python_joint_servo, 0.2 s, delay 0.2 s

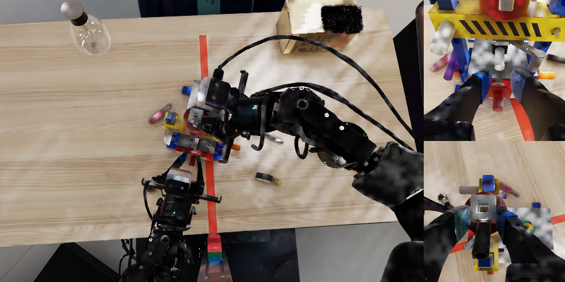R joints 54 39 -70 91 59 26 -34, 323 13 214, 22 74 -64, 96 -29 -1, 24. L joints 17 -16 36 89 -11 20 -9, 266 35 106, 92 -26 -30, -27 -96 2, 21. Camera 154 1 750, 22 -2 -98, -5 -100 1
right.servo_j([0.949, 0.685, -1.222, 1.585, 1.033, 0.451, -0.598])
right.gripper.move(0.024)
left.servo_j([0.300, -0.271, 0.621, 1.558, -0.198, 0.349, -0.163])
left.gripper.move(0.021)

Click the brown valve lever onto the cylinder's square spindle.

right.servo_j([0.953, 0.680, -1.223, 1.571, 1.033, 0.456, -0.599])
right.gripper.move(0.000)
left.servo_j([0.392, -0.513, 0.584, 1.812, -0.208, 0.299, 0.115])
left.gripper.move(0.038)
